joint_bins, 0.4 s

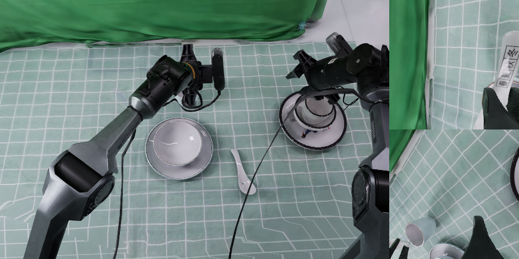R joints -10 109 -92 21 55 26, 457 -282 171, 38 31 -87, -58 -65 -49, 43. L joints -38 132 -125 11 49 52, 501 -38 135, 55 -26 -80, -83 -5 -56, 16. Camera -12 -10 885, 43 -3 -90, -1 -100 2

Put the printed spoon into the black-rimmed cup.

129 132 122 145 130 148 108 110 144 119 154 101 71 0
